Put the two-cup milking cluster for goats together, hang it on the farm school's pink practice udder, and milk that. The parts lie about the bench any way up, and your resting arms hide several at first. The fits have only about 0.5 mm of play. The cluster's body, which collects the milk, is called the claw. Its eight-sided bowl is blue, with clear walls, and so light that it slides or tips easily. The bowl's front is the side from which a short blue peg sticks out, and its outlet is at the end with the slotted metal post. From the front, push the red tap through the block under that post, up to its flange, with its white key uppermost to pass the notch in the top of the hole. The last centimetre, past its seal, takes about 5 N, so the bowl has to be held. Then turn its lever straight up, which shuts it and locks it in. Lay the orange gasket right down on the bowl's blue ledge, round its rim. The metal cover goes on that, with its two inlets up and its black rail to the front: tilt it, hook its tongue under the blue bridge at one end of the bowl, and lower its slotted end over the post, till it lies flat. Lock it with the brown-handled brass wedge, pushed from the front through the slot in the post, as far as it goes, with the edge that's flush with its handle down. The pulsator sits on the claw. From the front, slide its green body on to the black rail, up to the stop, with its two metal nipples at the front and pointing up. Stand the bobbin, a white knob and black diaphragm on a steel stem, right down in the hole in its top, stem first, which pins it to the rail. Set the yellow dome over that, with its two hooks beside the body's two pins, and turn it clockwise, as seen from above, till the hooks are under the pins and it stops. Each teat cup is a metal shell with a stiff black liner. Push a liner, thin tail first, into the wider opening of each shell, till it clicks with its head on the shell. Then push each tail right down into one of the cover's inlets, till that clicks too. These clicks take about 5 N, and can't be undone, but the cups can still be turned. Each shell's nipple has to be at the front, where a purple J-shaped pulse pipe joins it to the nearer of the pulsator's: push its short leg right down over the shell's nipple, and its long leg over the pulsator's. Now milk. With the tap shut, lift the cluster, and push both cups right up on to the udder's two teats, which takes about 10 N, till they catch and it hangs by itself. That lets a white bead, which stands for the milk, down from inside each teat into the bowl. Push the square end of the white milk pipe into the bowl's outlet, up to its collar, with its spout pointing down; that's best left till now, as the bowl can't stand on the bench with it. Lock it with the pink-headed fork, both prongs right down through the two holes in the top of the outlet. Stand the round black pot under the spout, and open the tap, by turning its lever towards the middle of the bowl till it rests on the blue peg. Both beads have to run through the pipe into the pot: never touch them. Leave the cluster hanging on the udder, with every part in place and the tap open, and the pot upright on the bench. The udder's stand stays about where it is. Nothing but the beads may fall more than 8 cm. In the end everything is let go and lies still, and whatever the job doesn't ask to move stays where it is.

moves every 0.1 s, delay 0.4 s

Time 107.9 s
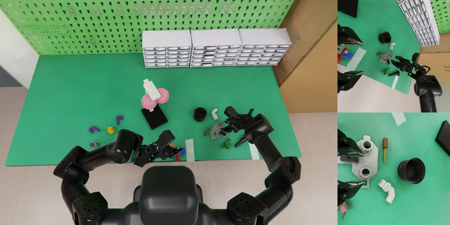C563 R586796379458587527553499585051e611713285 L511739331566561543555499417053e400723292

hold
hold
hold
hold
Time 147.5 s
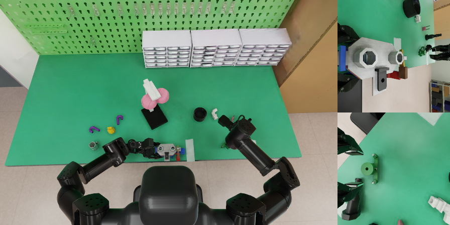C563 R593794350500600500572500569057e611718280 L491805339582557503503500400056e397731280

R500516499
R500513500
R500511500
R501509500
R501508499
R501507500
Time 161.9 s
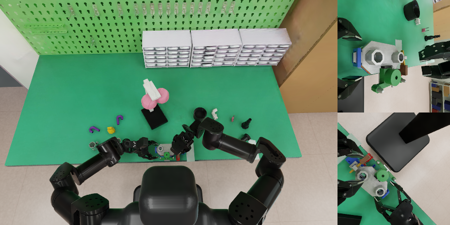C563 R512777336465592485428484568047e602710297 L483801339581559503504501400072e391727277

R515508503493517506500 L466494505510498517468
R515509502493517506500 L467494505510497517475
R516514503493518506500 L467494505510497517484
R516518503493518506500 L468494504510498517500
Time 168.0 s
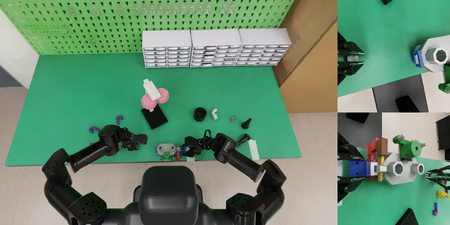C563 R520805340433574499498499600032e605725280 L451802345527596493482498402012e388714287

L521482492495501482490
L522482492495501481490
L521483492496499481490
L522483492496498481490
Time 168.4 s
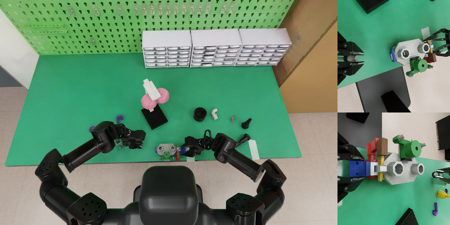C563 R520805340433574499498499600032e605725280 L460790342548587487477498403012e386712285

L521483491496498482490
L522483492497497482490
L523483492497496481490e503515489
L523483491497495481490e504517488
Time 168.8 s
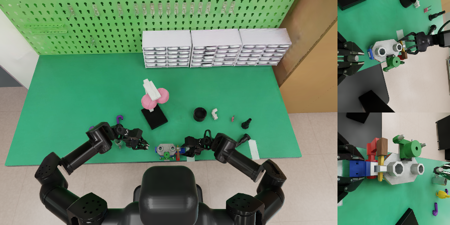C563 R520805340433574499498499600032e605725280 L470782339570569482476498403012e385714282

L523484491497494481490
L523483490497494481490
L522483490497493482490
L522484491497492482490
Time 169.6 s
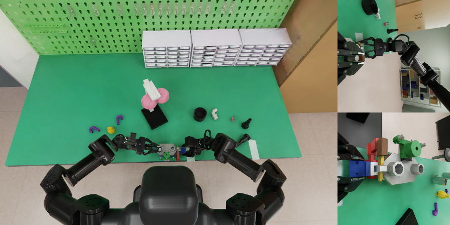C563 R520805340433574499498499600032e605725280 L489767332597522492491501400012e387724274

L501507501
L502506500
L502506500500499499490
L502507500
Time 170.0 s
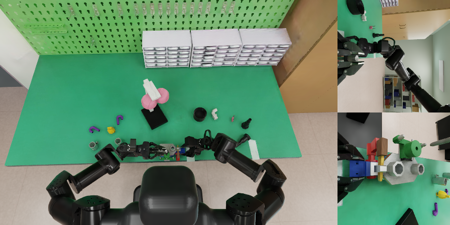C563 R520805340433574499498499600032e605725280 L496764329600503501501500400012e390730270

L501506500500499498490
L501502500
hold
hold
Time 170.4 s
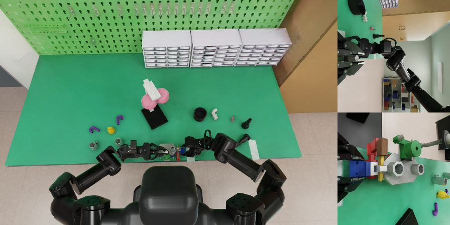C563 R520805340433574499498499600032e605725280 L497767329600502502502500400012e392732269

hold
hold
hold
L499500502500501501490
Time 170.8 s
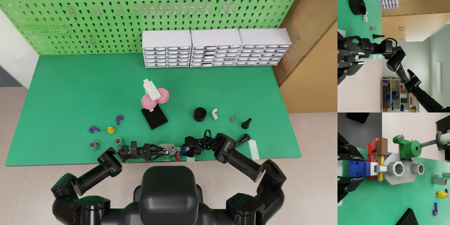C563 R520805340433574499498499600032e605725280 L497768329600500503503500400012e393734269

L498502503
L499504503
L500505501
L500505500
L500506500
L500507499
L500506499
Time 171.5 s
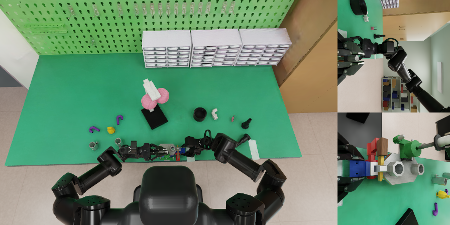C563 R520805340433574499498499600032e605725280 L497769329600501502502500400012e394734269

L500505499
L500502500
hold
hold
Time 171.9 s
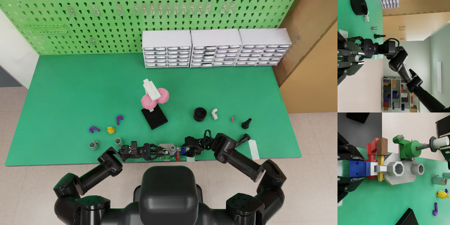C563 R520805340433574499498499600032e605725280 L497771330600501502502500400012e395735269

L500505500
L500510500
L500512500
L500510500
L500508500
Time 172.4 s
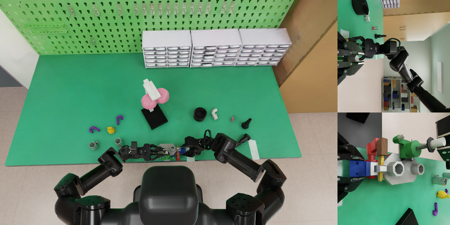C563 R520805340433574499498499600032e605725280 L497772329600501502502500400012e395735269

L500507500
L500508500
L500508500
L500505500
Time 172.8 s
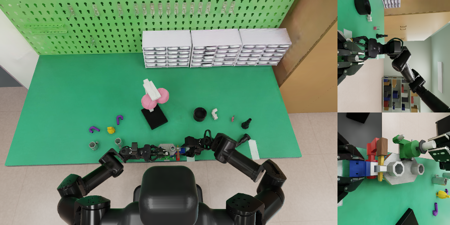C563 R520805340433574499498499600032e605725280 L497776329600501502502500400012e397737269

L500503500
hold
hold
hold
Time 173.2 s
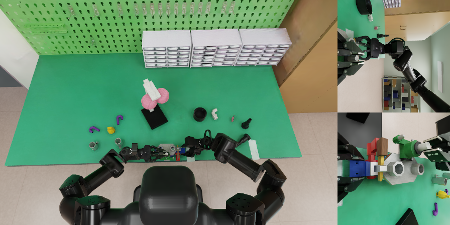C563 R520805340433574499498499600032e605725280 L497778329600501502502500400012e399738270

L500501500500500501516
L500501500500500501516
L500500500500500500513
hold
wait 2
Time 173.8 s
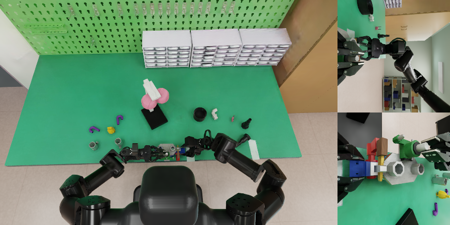C563 R520805340433574499498499600032e605725280 L497779329600501502502500400019e399738270

hold
L485500500
L470499500
L470502501
L472500506498493501500
L468498510496487501500
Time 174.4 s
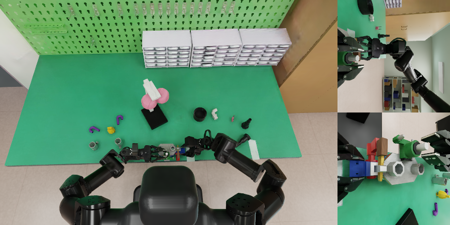C563 R520805340433574499498499600032e605725280 L496778329600501502502500400026e399738269

L474499506496490501500
L477499507496489501500
L474496513495484501500
L468498514493481502500
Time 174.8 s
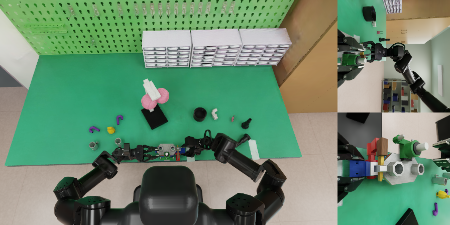C563 R520805340433574499498499600032e605725280 L485778331600501509509498400026e394735266

L468499513493482502500
L468500512494482502508
L467501513494482503508
L467502513493482503506
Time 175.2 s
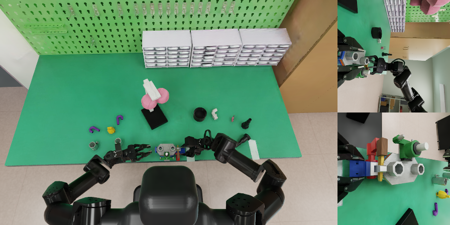C563 R520805340433574499498499600032e605725280 L474777336595504529530492405026e386729261

L467502514493482504500
L468503514493483504508
L467504514494483505508
L480503508497490503505
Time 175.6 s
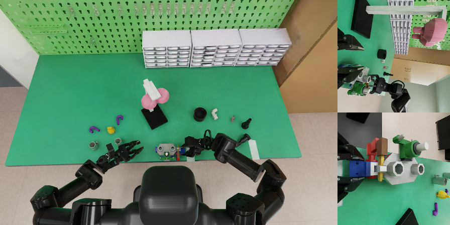C563 R520805340433574499498499600032e605725280 L460777343584510554555485418033e380722256

L481503507496490503508
L473505513494486504507
L479503509496490504505
L479503509497490504500
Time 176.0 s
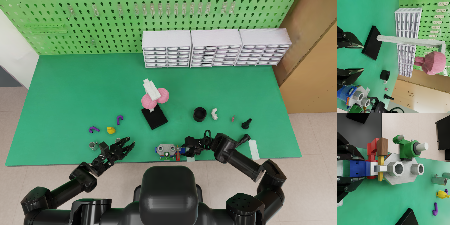C563 R520805340433574499498499600032e605725280 L447778349567520571574482435040e376715253

L472506513495487505500
L479504510496490504500
L479504511497490505500e499498497
L473507514496487506500
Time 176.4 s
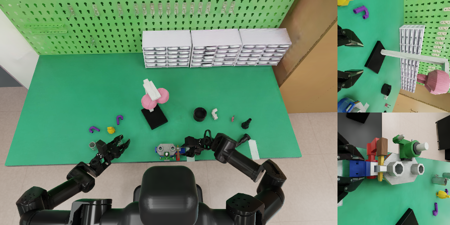C563 R520805340433574499498499600032e605725280 L438780353554528580584482449047e374712253

L478506510496490504500
L480507510496491505500
L475508512496489506500
L477505514497490505500
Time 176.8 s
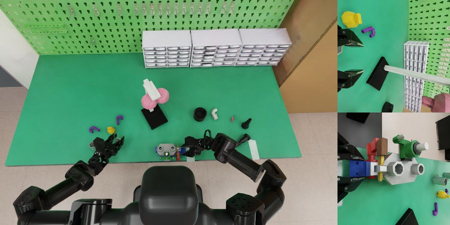C563 R520805340433574499498499600032e605725280 L427783358537536585593486466047e373710253

L488503508499495503500
L490502507499496503500
L488504507498495503500
L488503507499495503500
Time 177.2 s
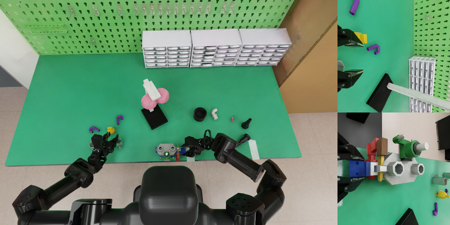C563 R520805340433574499498499600032e605725280 L417787362521544587598492481047e373710253

L490502506499496502500
L493502505499497502500
L493501505499497502500
L494502504499497502500
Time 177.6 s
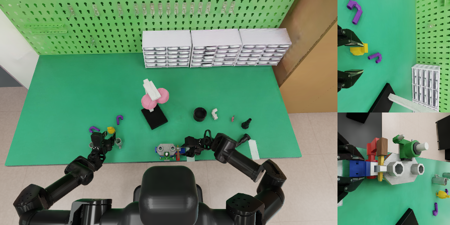C563 R520805340433574499498499600032e605725280 L412788364513547587599496488047e374711254

L493501505500497501500
L493501505500497501500
L495501503
L499500502
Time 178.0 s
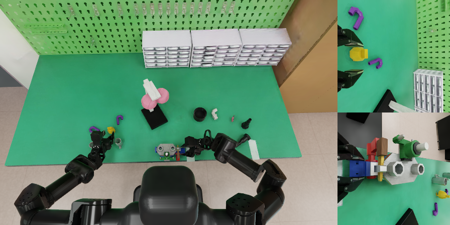C563 R520805340433574499498499600032e605725280 L409790365507549587600499493047e374712255

hold
hold
hold
hold
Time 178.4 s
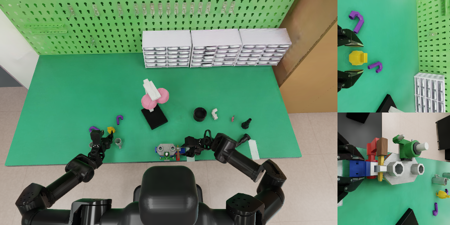C563 R520805340433574499498499600032e605725280 L407790367504550587600500496047e375713255

L499503507
L500506512
L501506513500499500500
L501505512
L500504510
L500503508
L501502507
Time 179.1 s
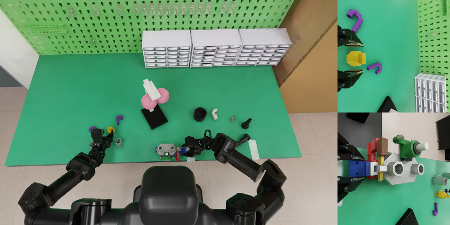C563 R520805340433574499498499600032e605725280 L407792369503550586600500496047e376715256

L501503507
L501503507
L501502505
L501501502501500500464
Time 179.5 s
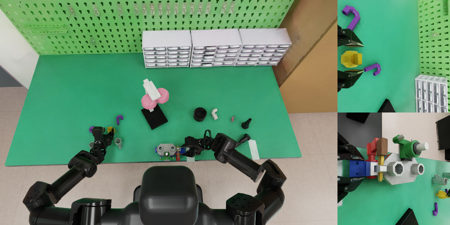C563 R520805340433574499498499600032e605725280 L407794373502550586600500497047e378718258

L501500500500500500464
L501501499500500500474
L501502499500500500486
L500501499500500500486
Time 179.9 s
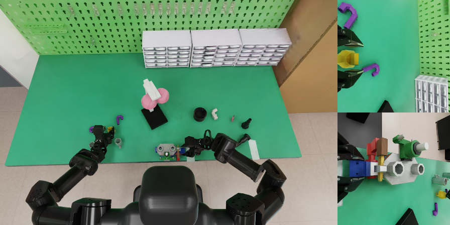C563 R520805340433574499498499600032e605725280 L407795375502550587600500497042e379720260

L500501499499500500486
hold
hold
hold
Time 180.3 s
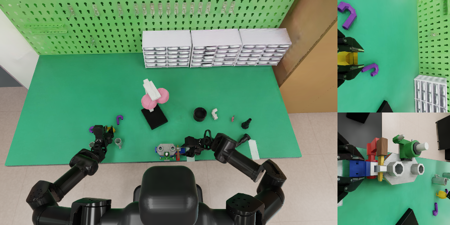C563 R520805340433574499498499600032e605725280 L407795376502549587600500497026e380720260

hold
L502482499
L505463499
L518461500499503499490
L530474499498504497490
L535481498497504497490
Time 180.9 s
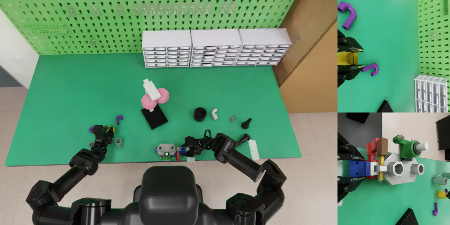C563 R520805340433574499498499600032e605725280 L407794375502551586600500498026e379719260

L522486500499502498490
L523485500499503498490
L529487497497503498490
L536483497498504497490
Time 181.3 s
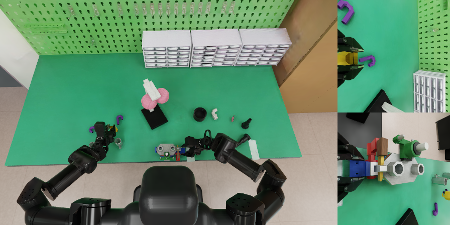C563 R520805340433574499498499600032e605725280 L415785373506555583600498495026e376713259

L524487500499503498490
L524488498499503498490
L530486496498504498490
L537484494498505498490
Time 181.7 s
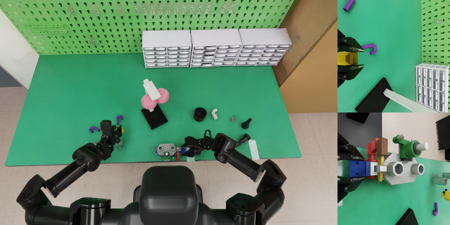C563 R520805340433574499498499600032e605725280 L426781371510559580599495491026e376713261

L524487498499503499490
L524488497499504498490
L529488494498505499490
L536485492498506499490e508510507
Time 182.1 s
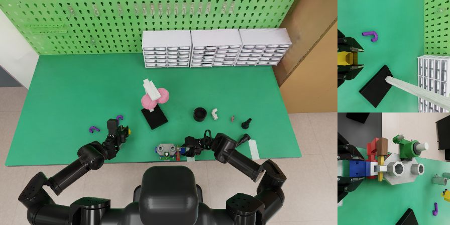C563 R520805340433574499498499600032e605725280 L437778368516562577599492486026e377714263

L524488496500504498490e506508504
L523488495500504498490
L528490489498506500490
L536485488499507499490
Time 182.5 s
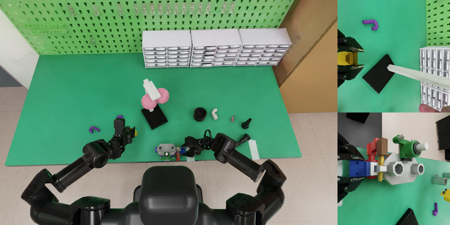C563 R520805340433574499498499600032e605725280 L448775365521565573598491480026e378716266

L524488495500504499490
L523489493500505499490
L527488488500507500490
L533486485500508500490
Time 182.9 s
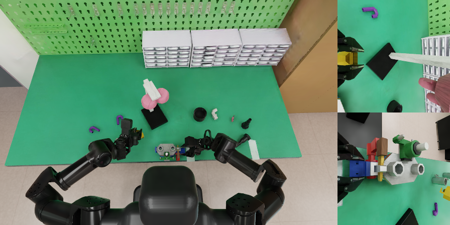C563 R520805340433574499498499600032e605725280 L459772361527567569596489473026e381718268

L522489492500505500490
L522489491501506500490
L526488486501508501490
L533487481500510500490
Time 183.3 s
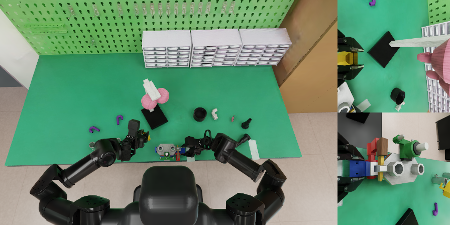C563 R520805340433574499498499600032e605725280 L469768356532569565593489466026e383720271

L521490490501506500490
L520491489502506501490
L524491482502509502490
L531489477503511501490
